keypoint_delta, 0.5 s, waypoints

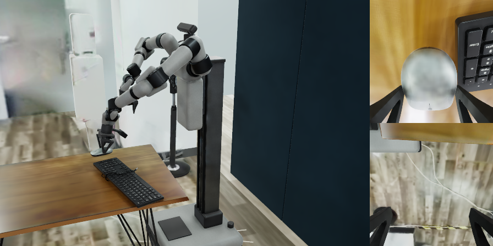R -335 637 1915, 1 100 0, -92 1 -38, 89. L -417 747 1662, -23 96 -13, 45 -2 -90, 58. Base. Camera 822, 0 34 94, 100 0 0

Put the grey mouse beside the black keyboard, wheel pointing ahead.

L486534502493501512507499496 B499500500
